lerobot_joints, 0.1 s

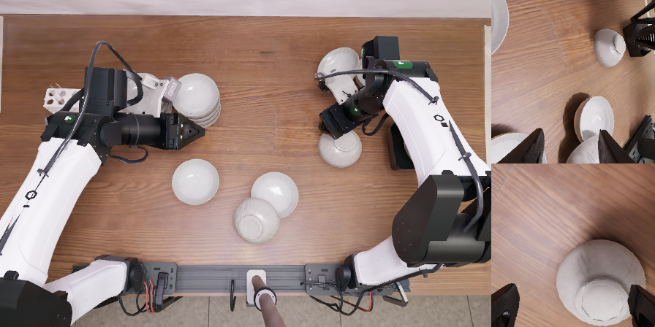R joints -1 102 80 -60 -11 -34, 360 -218 119, 13 20 -97, 58 -81 -9, 71. L joints -5 80 60 -43 46 -2, 298 99 200, 24 -75 -62, -34 -66 67, 37. Camera 59 -4 785, 28 -1 -96, 1 -100 1
{"right_j1.pos": -1.3, "right_j2.pos": 102.5, "right_j3.pos": 80.4, "right_j4.pos": -60.3, "right_j5.pos": -11.3, "right_j6.pos": -34.4, "right_grip.pos": 73, "left_j1.pos": -4.8, "left_j2.pos": 80.1, "left_j3.pos": 60.2, "left_j4.pos": -43.5, "left_j5.pos": 46.2, "left_j6.pos": -2.4, "left_grip.pos": 38}

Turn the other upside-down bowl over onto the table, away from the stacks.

{"right_j1.pos": -3.3, "right_j2.pos": 103.5, "right_j3.pos": 79.5, "right_j4.pos": -63.5, "right_j5.pos": -4.7, "right_j6.pos": -31.6, "right_grip.pos": 74, "left_j1.pos": -4.8, "left_j2.pos": 80.1, "left_j3.pos": 60.2, "left_j4.pos": -43.5, "left_j5.pos": 46.2, "left_j6.pos": -2.4, "left_grip.pos": 39}
